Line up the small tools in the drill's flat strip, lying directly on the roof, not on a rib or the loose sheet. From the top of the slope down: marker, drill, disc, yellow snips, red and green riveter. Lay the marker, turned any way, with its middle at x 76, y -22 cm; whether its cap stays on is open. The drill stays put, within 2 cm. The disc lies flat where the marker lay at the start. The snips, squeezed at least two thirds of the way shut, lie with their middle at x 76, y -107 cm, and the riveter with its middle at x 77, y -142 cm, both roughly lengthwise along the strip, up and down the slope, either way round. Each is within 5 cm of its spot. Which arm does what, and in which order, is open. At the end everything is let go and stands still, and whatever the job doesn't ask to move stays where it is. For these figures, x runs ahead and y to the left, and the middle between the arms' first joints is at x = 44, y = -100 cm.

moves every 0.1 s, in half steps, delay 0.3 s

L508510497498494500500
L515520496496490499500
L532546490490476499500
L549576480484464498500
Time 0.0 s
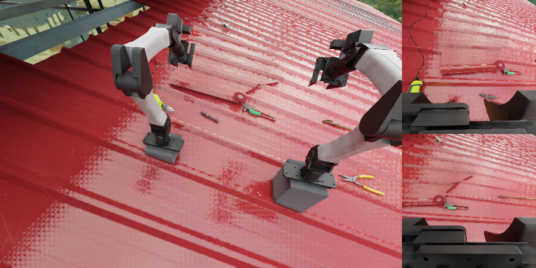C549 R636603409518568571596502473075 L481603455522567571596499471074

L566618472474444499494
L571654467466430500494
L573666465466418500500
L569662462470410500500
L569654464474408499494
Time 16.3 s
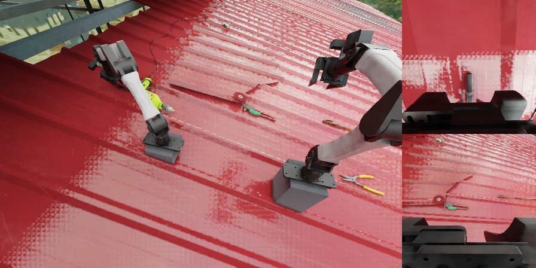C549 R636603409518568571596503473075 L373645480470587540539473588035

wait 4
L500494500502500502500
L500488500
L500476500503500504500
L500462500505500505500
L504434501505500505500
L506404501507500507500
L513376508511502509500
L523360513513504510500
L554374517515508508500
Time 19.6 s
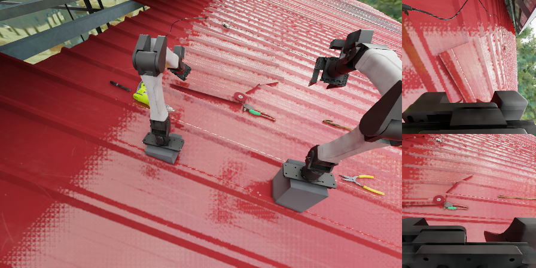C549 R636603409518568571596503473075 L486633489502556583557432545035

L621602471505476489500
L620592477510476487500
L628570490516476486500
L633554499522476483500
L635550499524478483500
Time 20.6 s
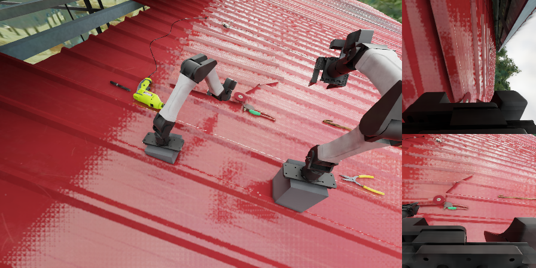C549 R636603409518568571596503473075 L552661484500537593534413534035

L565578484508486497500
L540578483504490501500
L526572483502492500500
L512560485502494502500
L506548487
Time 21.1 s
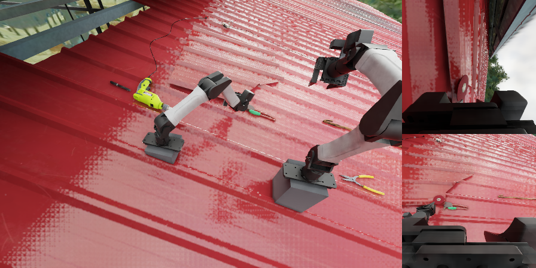C549 R636603409518568571596503473075 L575671483497528596524407528035

L500540486
L498534486
L498532486497500506500
L498534484497500508500
L498534484497502506500
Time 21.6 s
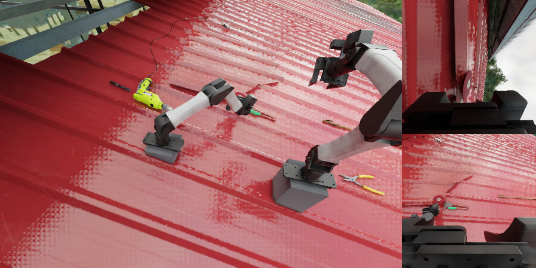C549 R636603409518568571596503473075 L579676483494526596522406527035

L498530486
L495522489
L495512495
L494508499
L494508499
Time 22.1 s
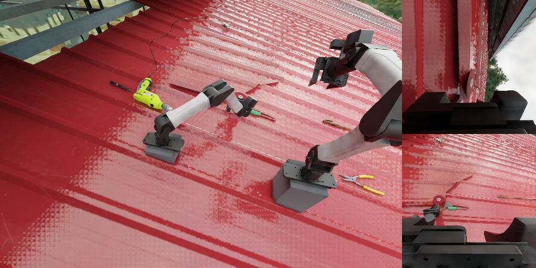C549 R636603409518568571596503473075 L579679481494527596524407527035

L494508497
L494510497
L494508499
L496506499
hold
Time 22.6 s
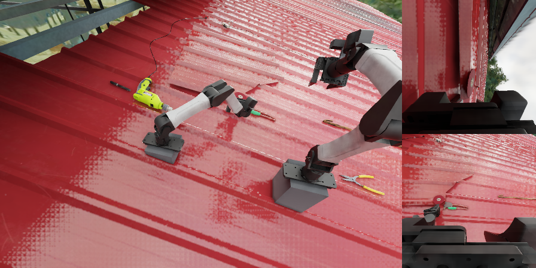C549 R636603409518568571596503473075 L579680481494526596523407527035

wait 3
L499500504
L499500504500502500500
L497502510500506502500
L494506515500510502500
L495510520499516504500
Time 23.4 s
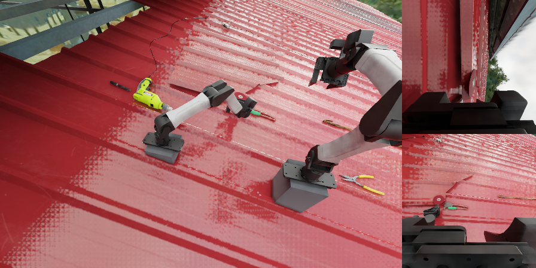C549 R636603409518568571596503473075 L579680481494527596524407527035

L494510530499518506500
L490510535497520508500
L490512535497520508500
L494512531497522508500
L500506530497524506500
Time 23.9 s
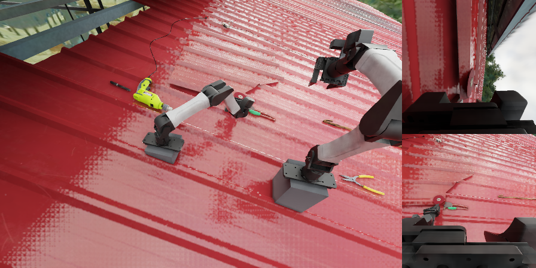C549 R636603409518568571596503473075 L579680483502525597524406523035

L501506524497524506500
L499508520497522506500
L502506514498518504500
L505502511500514502500
L505500505500510502500
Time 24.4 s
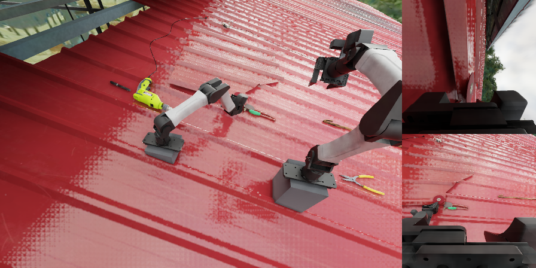C549 R636603409518568571596503473075 L577681489512525596528406521035

L502502502500506502500
L499504504
L498502504
L497502506
L497502506
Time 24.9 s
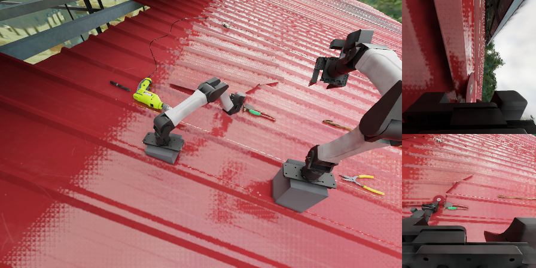C549 R636603409518568571596503473075 L577681490518526595531407520035

L495502505
L498500504
hold
hold
hold
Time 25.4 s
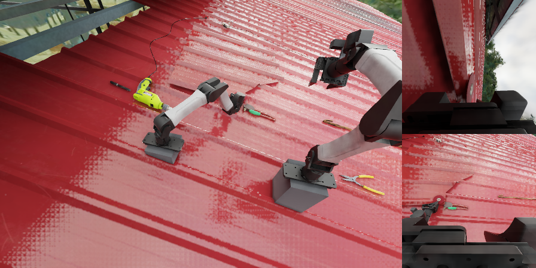C549 R636603409518568571596503473075 L577681491518526595531407520035

L502500498500500500484
L502498498500500500484
L502496498500500500479
L502496498500500500486
L502496498500500500494
L502496498
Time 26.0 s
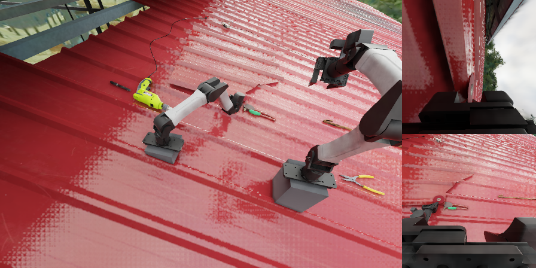C549 R636603409518568571596503473075 L577681491518526595531407520010

L502492496
L503486492
L504472486
L505460480
L505446476
L510434471
L513434473
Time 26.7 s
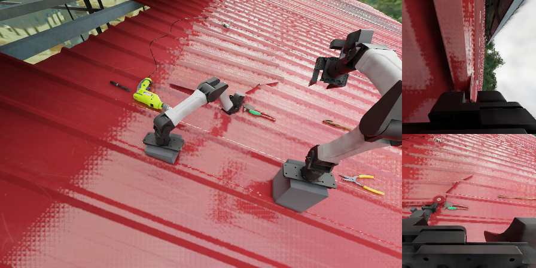C549 R636603409518568571596503473075 L576681491518526595531407520002

L517434478
L516440486505498495499
L515442492505498495499
L515444496505498495499
L515444496505498493499
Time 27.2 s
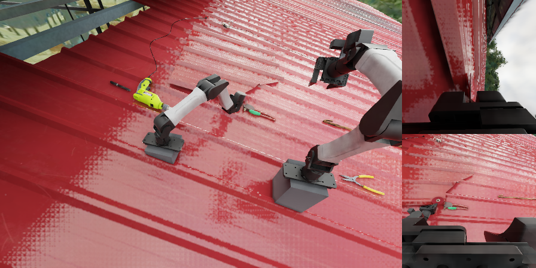C549 R636603409518568571596503473075 L576679487518528594534408521002

L515444496505498493499
L515444496505498493499
L514448498505498493499
L512458502505500495500
L506474503
L499490504
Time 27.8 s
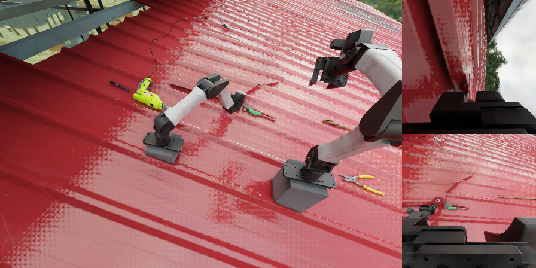C549 R636603409518568571596503473075 L577675486518528594533408521001

L498498504
hold
hold
L489500495498502500500
L479498487496506499500
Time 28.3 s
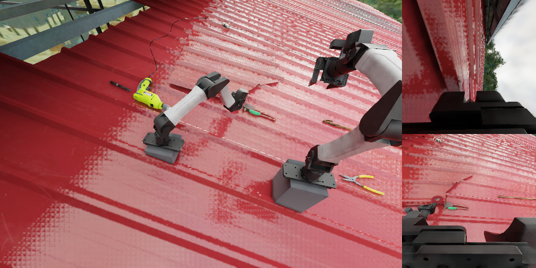C549 R636603409518568571596503473075 L578672486518526595532407520001

L456492468494518501500
L441482456490528501500
L419476437485542504500
L402474429483550506500
L394478416481558508500
L397484406479562509500
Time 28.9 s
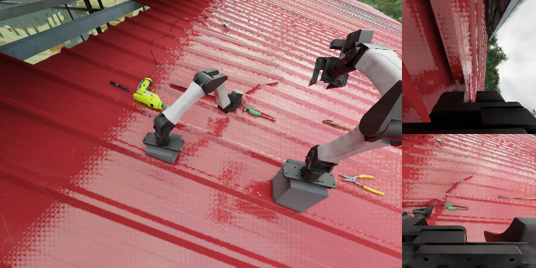C549 R636603409518568571596503473075 L569671478525531592535409522001

L402488395479566509500
L405486391479570507500
L409488394481568504500
L410494396483566504500
L419514405485560504500
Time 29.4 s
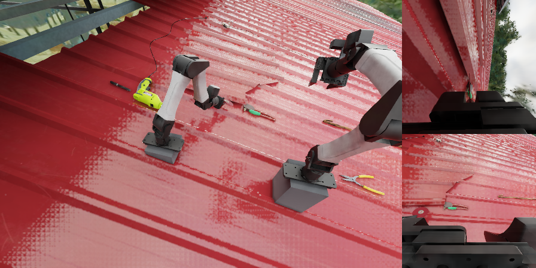C549 R636603409518568571596503473075 L539666459548547574547415524001

L428528414488554502500
L444542434494542499500
L456550448496532498500
L472554464496524498500
L478564467492518501500
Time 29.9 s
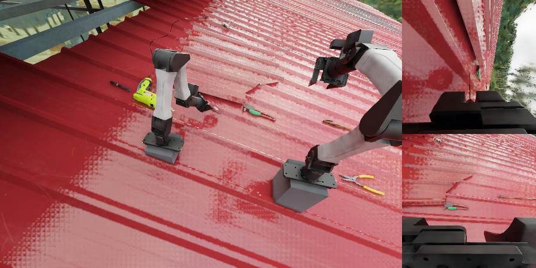C549 R636603409518568571596503473075 L520666446563555555555419519001

L485550474492514501500
L492538481494510501500
L496526485496508501500
L496524487496506501500
L496522487494506501500
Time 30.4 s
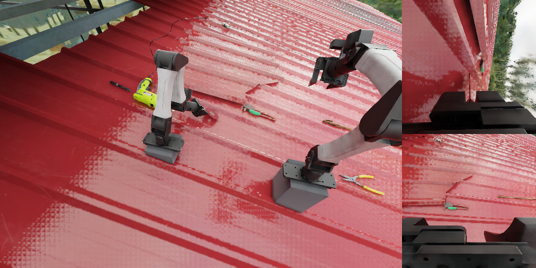C549 R636603409518568571596503473075 L515672442569554549555418513001

L496522487494506499500
L496522487494506499500
L495524489494504501500
L497518492494504501500
L498508498
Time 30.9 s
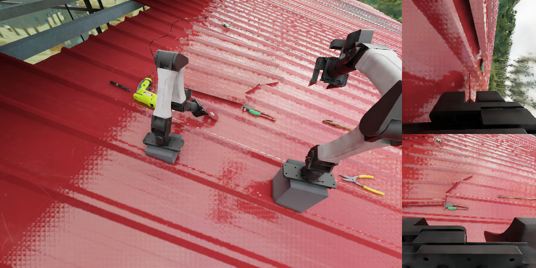C549 R636603409518568571596503473075 L515673442569554548556418512001

hold
hold
L501500504
L501500504
L501500504
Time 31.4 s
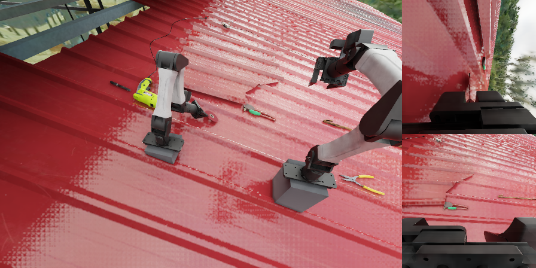C549 R636603409518568571596503473075 L514675440570555545556418514001

L501500504
L501500504
hold
hold
hold
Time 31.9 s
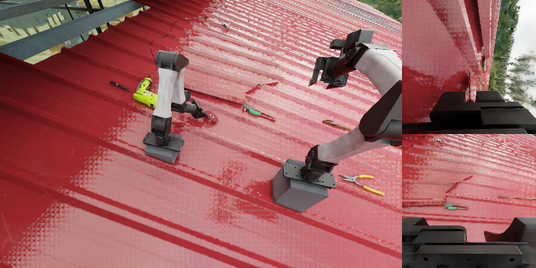C549 R636603409518568571596503473075 L514675440570555545556418514001

L500502502502498500522
L500502502502498500522
L498504502500498500540
L498504502500498500521
L500502502502498500511
hold
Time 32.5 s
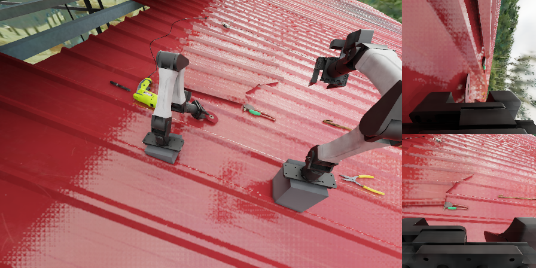C549 R636603409518568571596503473075 L515676440570555545556418514030

hold
hold
hold
hold
R508510497500502500500 L494500497
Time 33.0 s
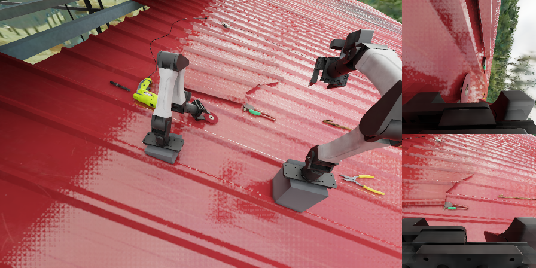C549 R636603409518568571596503473075 L514676440570555545556418513046

R517518492500506502500 L491500495
R537546482499514504500 L483496488
R556574469497520506500 L474492483
R576604455497528510500 L467482474
R585618450497530512500 L468468470
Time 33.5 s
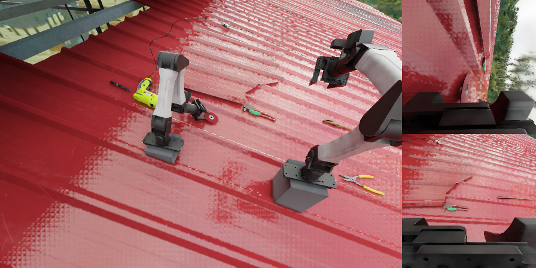C549 R639604409521566572595503470074 L514676441569555546556418513046

R590628445496534514500 L477444473504506497500
R590630445498534514500 L487430474504508497500
R590636445496534516500 L501412478506508497500
R586646442494532519500 L510400483507508495500
R584650442493532521495 L514402486509506495500
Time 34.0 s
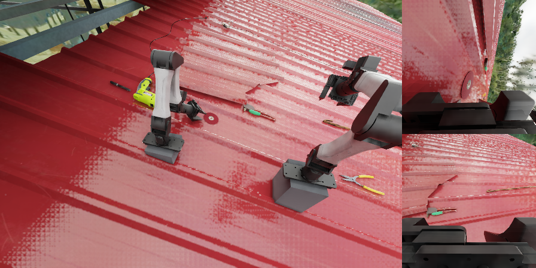C549 R660624401537564568585506448075 L507672437567558546557420518046

R582646442495534522495 L518412488507506495500
R580644442497534522500 L517434490507506495500
R578646441497534522500 L516448498507504495500
R578646439499534522500 L514462504506502497500
R576644439499536522500 L514472504504502497500
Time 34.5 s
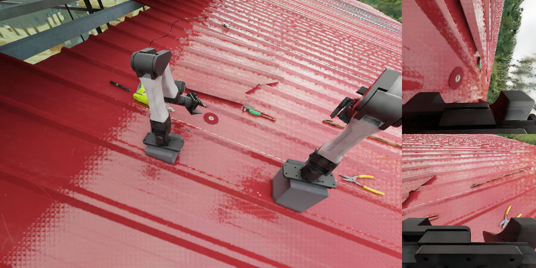C549 R683649391549566557568512428070 L508656434568558545557420516046

R580638444499536520500 L511478505504502497500
R593626453502538516500 L509480505
R610612460505538511495 L509480505
R614610456505540509495 L510480503
R611616452503542508500 L508482503
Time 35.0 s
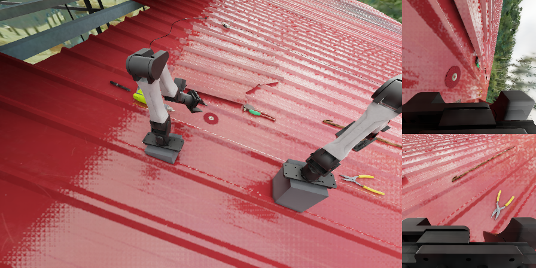C549 R700679379553573543546518413070 L508654434569557545557419516046

R609620449503544508500 L506488503
R608622447503544510500 L502496500
R608622445503544508500
R606622443503544510500
R600624444501544510500
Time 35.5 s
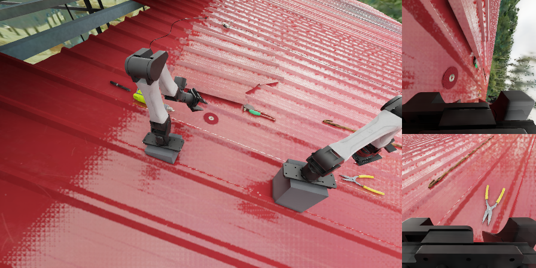C549 R720700372558575532524521405064 L509652434569555546556418514046

R585614448501540510500
R572600455501536508500
R551574464501528506500
R536554470500522502500
R515534480500514502500
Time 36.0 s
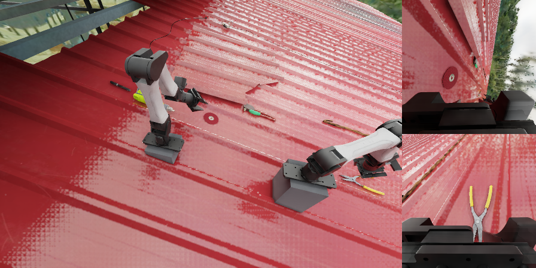C549 R742724363559579517498523403064 L510652434569555546556418514046

R502526484500508502500
R494524485499506504500
R494526485499506504500
R494526485498506504500
R492526485497504506500
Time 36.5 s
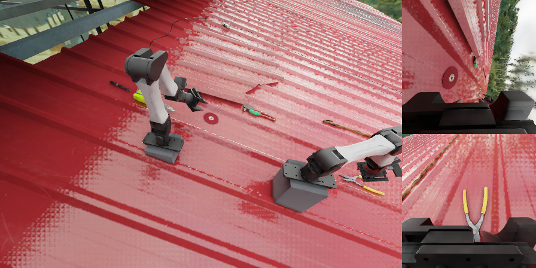C549 R748729361560579513489524403064 L510652434569555546556418514046

R490524485497504506500
R493514489
R501504496
R504496501
R503496504
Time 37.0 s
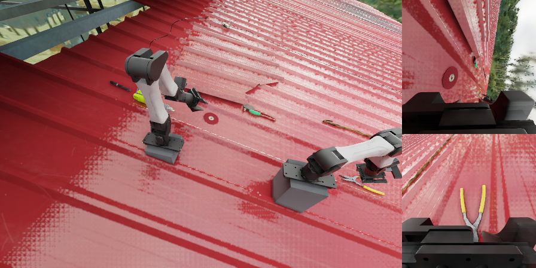C549 R747732359559580511487523403064 L510652434569555546556418514046

R501498504
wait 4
R504500502500500498510
R510502503501500496510
R522508503501502494505
R532514502501502492500
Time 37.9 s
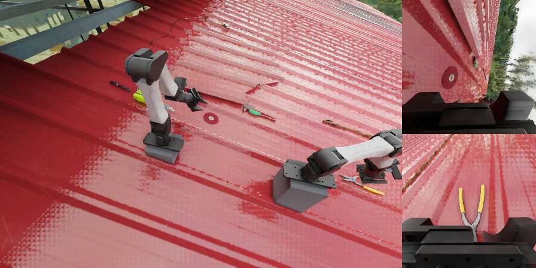C549 R748732358559580510486522404067 L510652434570555546556418514046

R544520502502504488500
R550526500500506486500
R547528496500506488500
R541530495499506490500
R527530493499506494500
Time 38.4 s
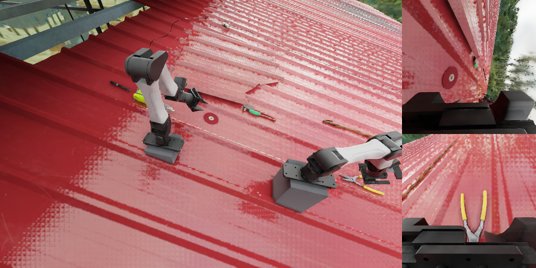C549 R757734360566575510487525404074 L510652434570555546556418514046

R517528492499504496500
R499528490
R489530491500502502500
R483530490
R483530490499502504500
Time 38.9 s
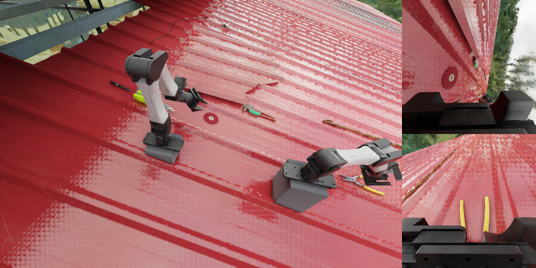C549 R762739360570571508486525404074 L510652434570555546556418514046

R485526490
R487522490498502502500
R491518491
R489520491
R489518493
